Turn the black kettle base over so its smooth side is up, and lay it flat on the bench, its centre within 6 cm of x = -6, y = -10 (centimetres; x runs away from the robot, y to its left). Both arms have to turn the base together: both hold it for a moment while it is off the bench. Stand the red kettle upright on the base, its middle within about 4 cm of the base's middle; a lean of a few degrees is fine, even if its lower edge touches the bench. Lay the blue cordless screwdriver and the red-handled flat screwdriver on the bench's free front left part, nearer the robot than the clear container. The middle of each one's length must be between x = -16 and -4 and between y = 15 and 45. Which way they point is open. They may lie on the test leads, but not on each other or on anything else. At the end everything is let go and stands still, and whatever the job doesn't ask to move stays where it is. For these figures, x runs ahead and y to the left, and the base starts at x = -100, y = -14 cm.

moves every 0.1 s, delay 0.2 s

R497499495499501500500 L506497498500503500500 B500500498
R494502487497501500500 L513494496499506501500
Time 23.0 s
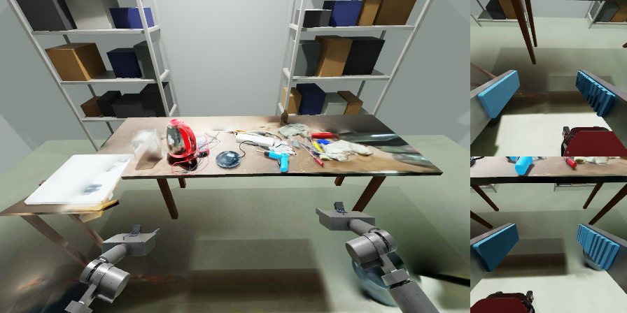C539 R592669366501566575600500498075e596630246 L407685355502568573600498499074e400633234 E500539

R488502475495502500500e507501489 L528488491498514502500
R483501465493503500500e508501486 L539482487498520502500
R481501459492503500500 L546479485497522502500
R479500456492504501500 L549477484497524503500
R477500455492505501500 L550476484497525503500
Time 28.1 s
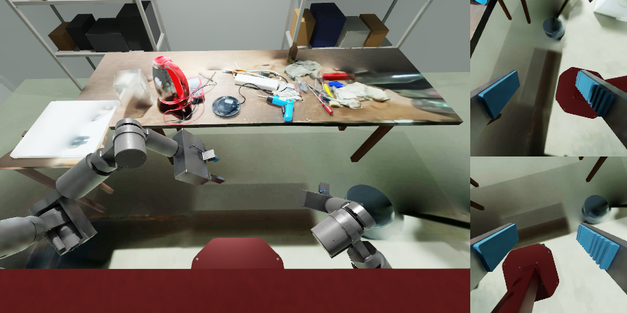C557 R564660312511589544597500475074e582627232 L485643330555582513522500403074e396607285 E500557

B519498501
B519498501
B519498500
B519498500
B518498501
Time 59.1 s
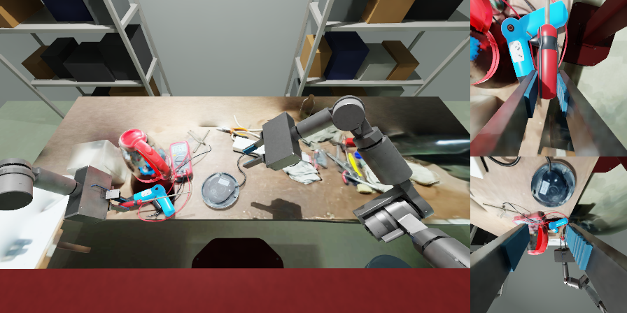C557 R503634332429570501500500400045e589608284 L396665305526596506520500402021e335569258 E500557

L424499507499492500490
L427498509500489499490
L433505509500489500490
L439513508500490500490
L466527505500494500490
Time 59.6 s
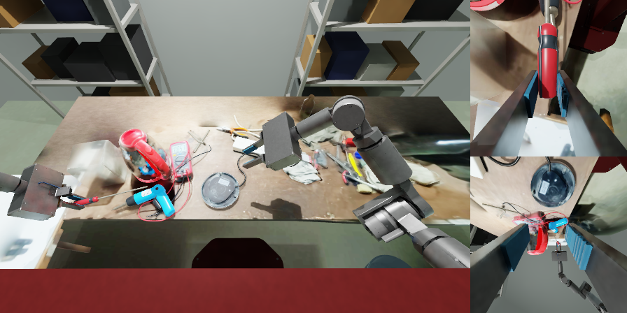C557 R503634332429571500500500400045e589608284 L357667308525597507528500404021e333554254 E500557

L489537502500497500490
L498535499
L499527500
L499518501
L499512500
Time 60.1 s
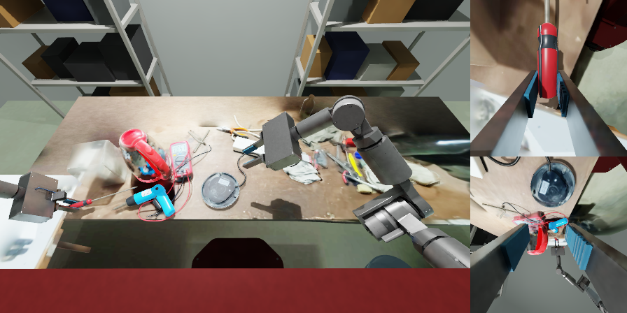C557 R503634332429571500500500400045e589608284 L344682310524597508534499406021e334566256 E500557

L498507500
L498504500
L498501500500499500518
L498499500500499500518
L498498501500499500510
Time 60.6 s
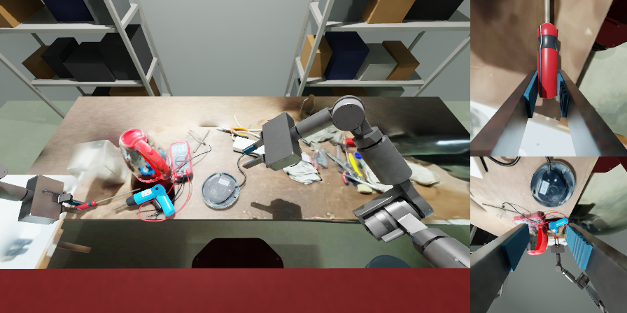C557 R503634332429571500500500400045e589608284 L345687310524597508534499406025e335571257 E500557

L498499501
hold
hold
hold
hold
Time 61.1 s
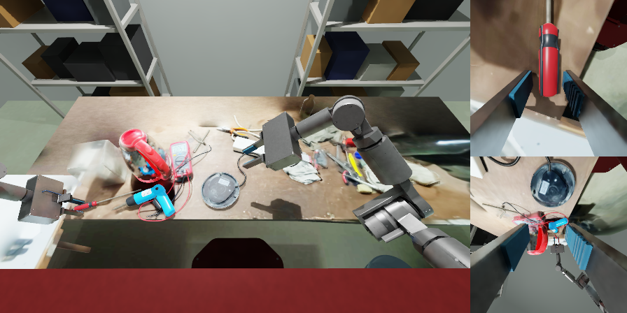C557 R503634332429571500500500400045e589608284 L344687310524597508535499406039e335570256 E500557

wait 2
L500492500
L500485500
L500470500
L500457499
L519456498499502502500
L540461496499503504500
L559482494499505505500
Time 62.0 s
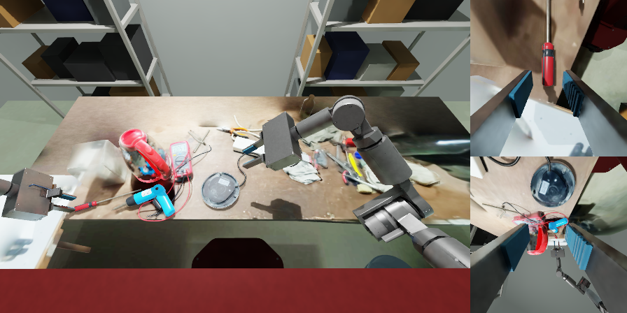C557 R503634332429571500500500400045e589608284 L346673310524597508535499406039e333561255 E500557

L570500493499506506500
L578506494498504506500
L577505496498501506500
L578503499499495505495
L579502499499489504495
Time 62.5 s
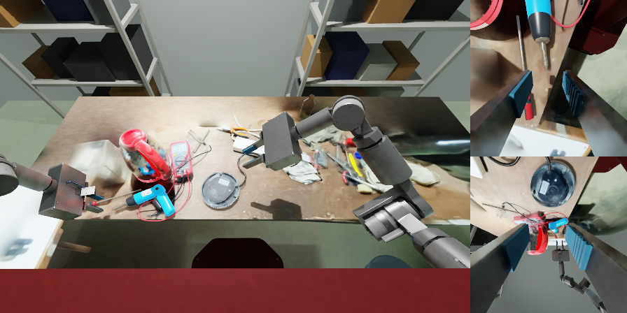C557 R503634332429571500500500400045e589608284 L380667307515599503531499405039e336566258 E500557

L579501500498483504493e559581531
L580500501498480503494e576578530
L582499501498478503492
L581499501498478503494
L574499505498477503494e592534514
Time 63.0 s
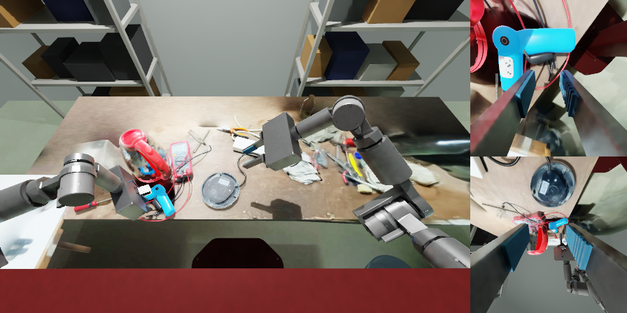C557 R503634332429571500500500400045e589608284 L421669306505600502558499419030e362603272 E500557

L567499508498475503495e591526503
L551500512498472501500
L536500518499472500500
L522501523500472500500e539499500
L515501526500472500500e532497500
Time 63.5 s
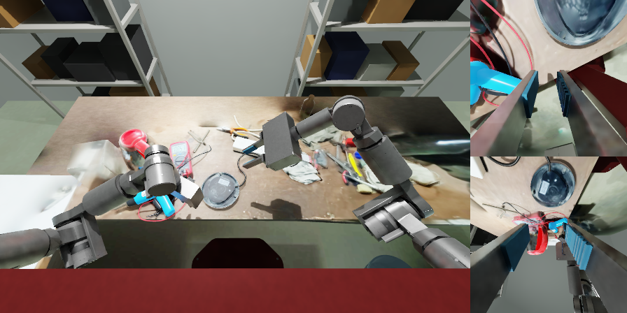C557 R503634332429571500500500400046e589608284 L454669311500600500589500455023e403616279 E500557

L510503526500471500500
L509504527500472500500
L507514519500481500500
L505523512500489499500
L501519504500494500500e494498504
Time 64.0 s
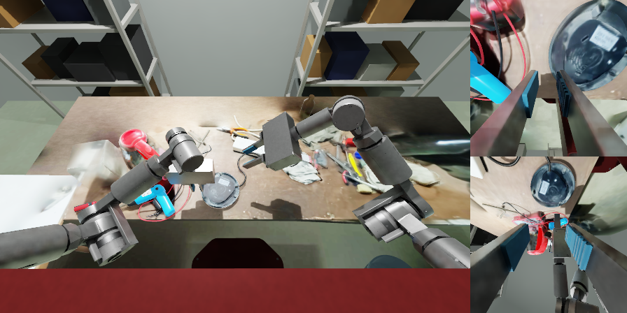C557 R503634332429571500500500400046e589608284 L460672324499600500600501504023e417614281 E500557

L500511501e491497505
L500505501
hold
hold
hold
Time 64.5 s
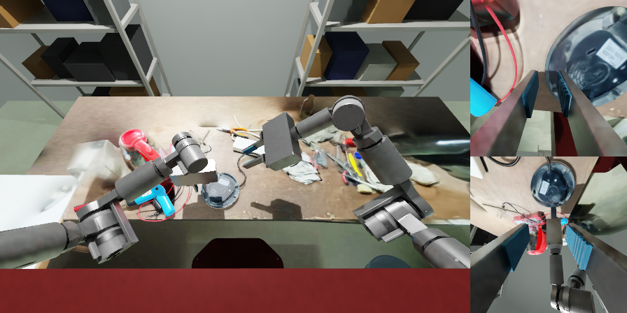C557 R503634332429571500500500400046e589608284 L461679326499600500599501513023e417613282 E500557

L499502500
L499504500
L499509500500501499500
L499513500
L499514500
L499513500
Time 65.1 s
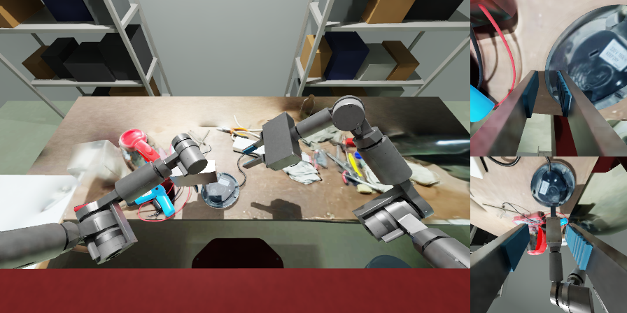C557 R503634332429571500500500400046e589608284 L461681326500600500599500512023e416613282 E500557

L499509500
L500505500e498497503
L500502500500500500477e498497504
L500500500500500500477
L500500500500500500494
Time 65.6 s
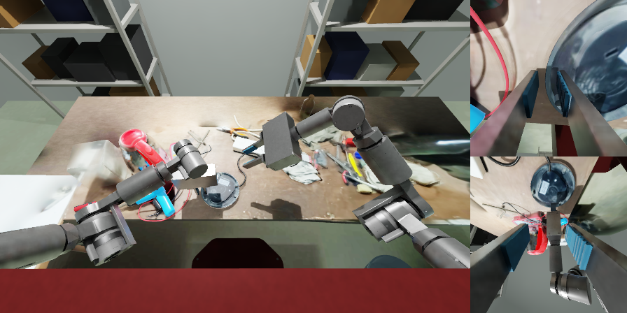C557 R503634332429571500500500400046e589608284 L461686326500600500599500512015e415614281 E500557

L500500500500500500494
L500500500500500500494
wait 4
L500495500501500501494
L500491500503500501494
L500482501507500501494
L500474502511500501494
L500473506519502501494
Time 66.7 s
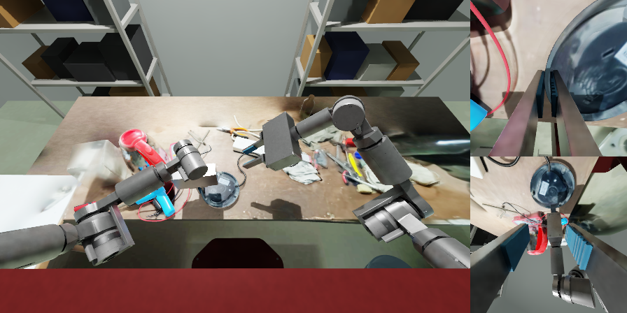C557 R503634332429571500500500400046e589608284 L461684327500600503599500512007e414615280 E500557

L499475510525503502494
L499479510527504503494e494522467
L499483511527504502494e496523461
L499485510526503501494
L499485511527503502494
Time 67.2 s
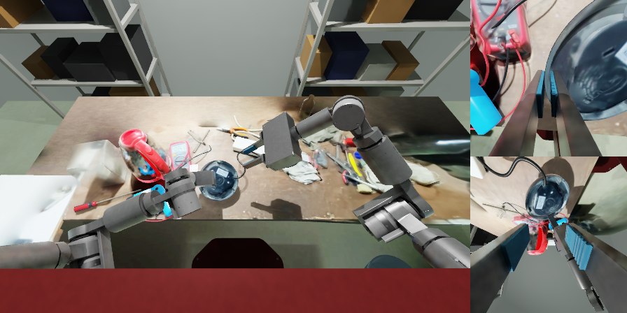C557 R503634332429571500500500400046e589608284 L460671331497591542600500507007e409622270 E500557

L501486509527503502494e497519449
L501486506527503502494e495515449
L500486504527502502494
L501487501527502502494
L503487497527502501494e493504472
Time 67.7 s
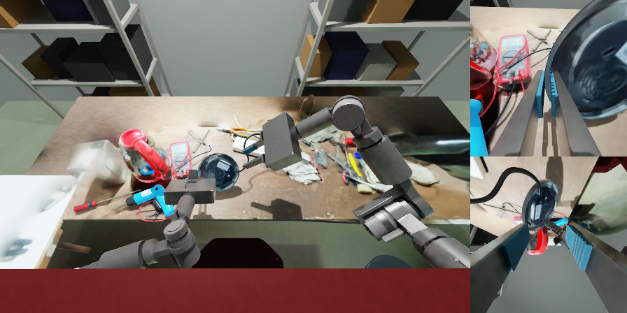C557 R503634332429571500500500400046e589608284 L460663336498559581600500502006e405631248 E500557

L503488493527502501495e499502476
L502489492526501501495
L503489492524501501495
L503491494516500501495e511500494
L502493497510500501495e512501489
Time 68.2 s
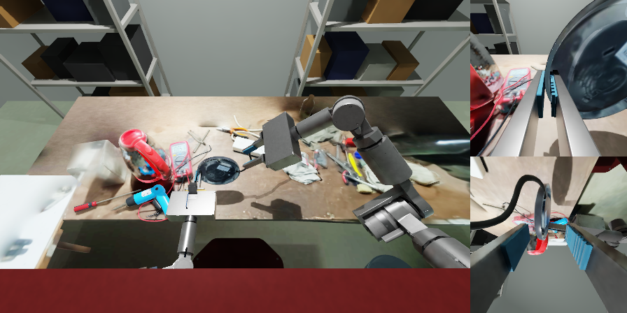C557 R503634332429571500500500400046e589608284 L461658334500514599600500500006e402632238 E500557

L500497499505500500495
hold
hold
hold
R495504501
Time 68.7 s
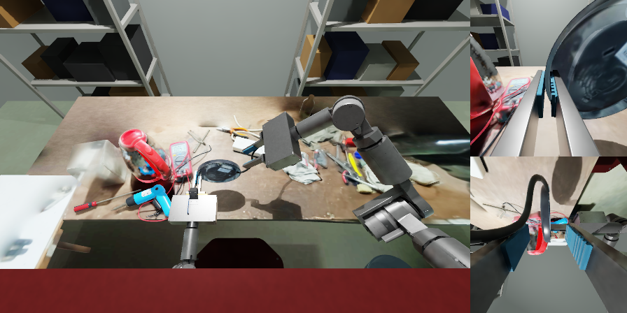C557 R503634332429571500500500400046e589608284 L462656332501501600600501499006e406632236 E500557

R490509502
R480518502500499501500
R473525503 Le506500484
R475523501 Le507500481
R480519499
R487513499
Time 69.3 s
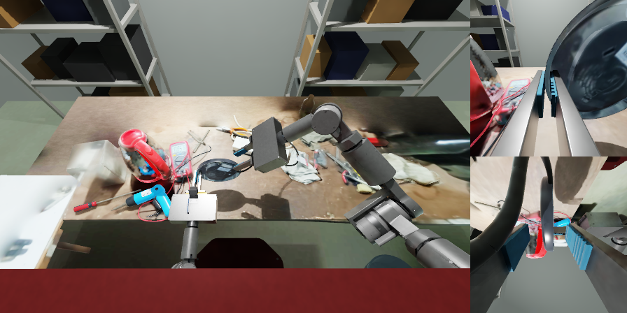C557 R494642334429570500501501400046e583608284 L462656333500500600600501500006e407632234 E500557

R492507499
R496502500500500500460 Le506499487
R499500500500500500460 Le505499489
R500500500500500500477
R500500500500501500484
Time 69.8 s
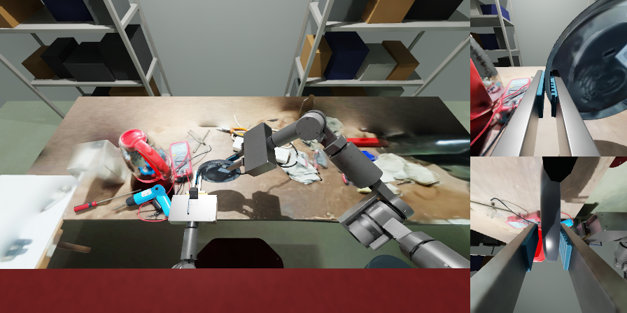C557 R489646334428570500501502400020e579608283 L462656332500501600600501500006e408632231 E500557

R500500500500501500484
R500500499499500500484
R500498499502500500490 L500498500503500500495
R500496499506500500490 L500496500506500500495
R501495497509500500490e513507493 L500494500509500500495
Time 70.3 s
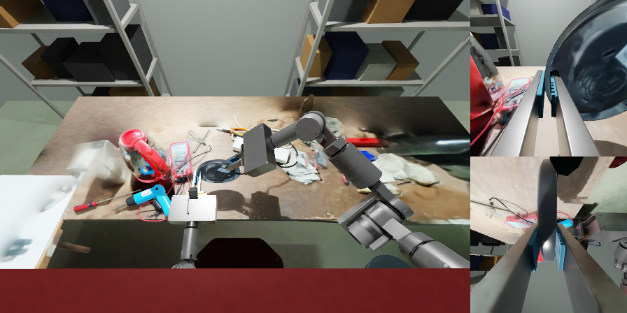C557 R488646334428570501501502400016e579609283 L461656332500500600600501500006e409632231 E500557

R501494496511501500490e514508491 L500493500511500500495
R501496498510501500490 L500493500510500500495
R501497498508500500490 L500494500508500501495
R501498499504500500490 L501497501504500500495
hold
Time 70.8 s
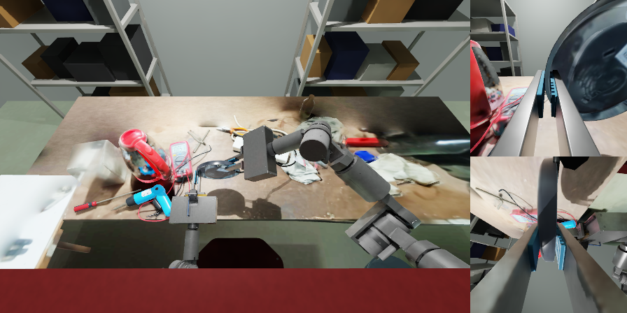C557 R488643332428569512501518402016e584612279 L461654332500484599600501500006e412632236 E500557

hold
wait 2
L500499500500500500515
L500499500500500500515
L500501500500499502507
L500501500
